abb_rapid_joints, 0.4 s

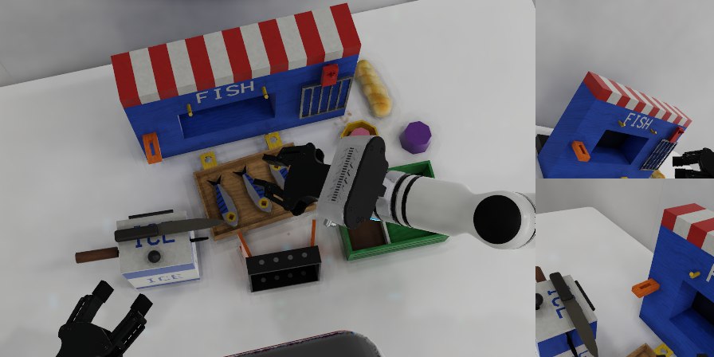R joints 57 79 7 97 -34 -22 -73, 398 8 169, 49 65 -57, 84 -52 13, 27. L joints 13 -60 -26 -93 145 55 -37, 259 209 229, 74 -65 -18, -46 -68 57, 62. Camera 99 70 1032, 32 -6 -95, -19 -98 0
T_ROB_R: MoveAbsJ [57.3,79.0,6.9,97.1,-33.9,-22.4,-72.8], vmax, fine, tool0;
T_ROB_R: g_MoveTo 27.4;
T_ROB_L: MoveAbsJ [13.2,-60.5,-25.7,-93.4,144.9,55.2,-36.6], vmax, fine, tool0;
T_ROB_L: g_MoveTo 62.0;

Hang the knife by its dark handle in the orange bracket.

T_ROB_R: MoveAbsJ [84.7,87.0,2.5,75.9,-21.4,7.1,-68.1], vmax, fine, tool0;
T_ROB_R: g_MoveTo 26.7;
